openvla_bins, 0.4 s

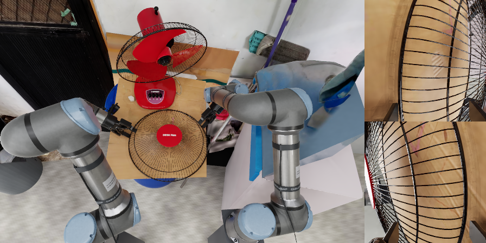R 106 25 1208, -65 75 6, 35 24 90, 88. L -267 68 1143, 78 49 39, 58 -35 -74, 87. Camera 1046, 0 -55 -83

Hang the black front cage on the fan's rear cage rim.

122 131 126 128 128 128 255 132 128 127 128 128 128 254
